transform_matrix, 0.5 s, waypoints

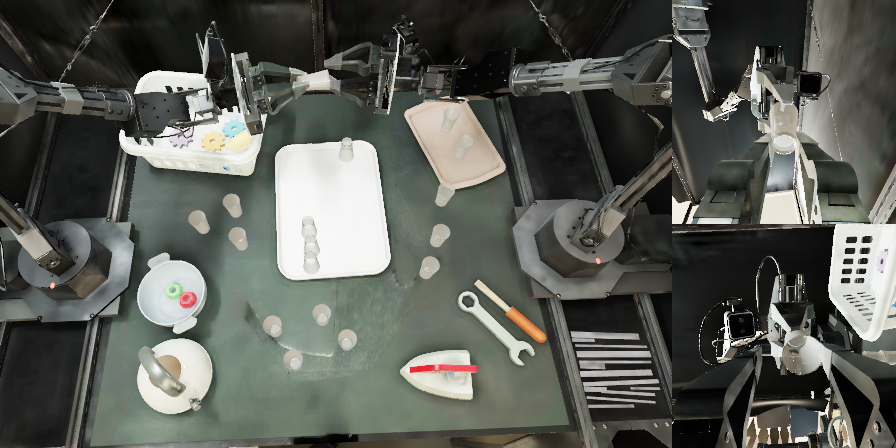R 243 -22 256, 17 99 -2, 1 -2 -100, 52. L 235 28 252, 14 -98 14, 99 14 -2, 25. Camera -295 -3 842, 41 -2 -91, -5 -100 0
right matrix: 0.985 0.006 0.170 0.243 -0.170 -0.020 0.985 -0.022 0.009 -1.000 -0.019 0.256; gripper: 0.052
left matrix: -0.001 0.990 0.143 0.235 -0.145 0.142 -0.979 0.028 -0.989 -0.022 0.143 0.252; gripper: 0.025

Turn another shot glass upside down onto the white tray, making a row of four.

right matrix: 0.981 0.086 0.173 0.222 -0.123 -0.416 0.901 -0.086 0.149 -0.905 -0.398 0.255
left matrix: -0.366 0.913 0.179 0.237 0.262 0.285 -0.922 0.122 -0.893 -0.290 -0.344 0.257; gripper: 0.020
